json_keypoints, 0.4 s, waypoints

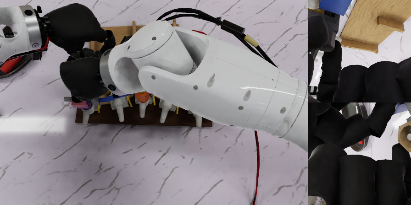R 429 142 135, 44 4 -90, 7 -100 -1, 31, tips -19 -121 209, -10 -158 202, -24 -125 103, -9 -127 94, 10 -120 89. L 481 130 128, -36 -38 -85, 76 -65 -4, 9, tips 7 151 189, 4 160 183, -15 136 94, 0 135 82, 16 127 79. Camera 151 -2 700, 35 2 -93, 0 -100 -2
{"right": {"points": [376.0, 137.5, 242.4, 427.6, 167.7, 135.2, 431.0, 116.8, 134.7], "thumb": [-18.9, -120.7, 208.9], "index": [-9.5, -158.3, 202.3], "middle": [-24.2, -124.9, 103.2], "ring": [-8.6, -126.9, 94.0], "little": [9.8, -120.1, 89.3]}, "left": {"points": [524.4, 175.1, 230.1, 491.9, 120.6, 127.2, 469.9, 139.4, 128.3], "thumb": [6.5, 150.7, 189.3], "index": [4.0, 160.0, 183.4], "middle": [-14.8, 135.7, 93.9], "ring": [0.3, 135.5, 82.4], "little": [15.9, 126.5, 79.4]}}

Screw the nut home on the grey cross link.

{"right": {"points": [384.7, 114.8, 240.2, 423.7, 161.6, 133.2, 445.9, 111.6, 133.4], "thumb": [-18.2, -121.5, 208.6], "index": [-9.1, -157.5, 201.9]}, "left": {"points": [524.4, 175.2, 230.0, 488.5, 123.5, 127.4, 473.3, 136.5, 128.1], "thumb": [5.8, 150.6, 189.6], "index": [4.2, 159.7, 183.2]}}
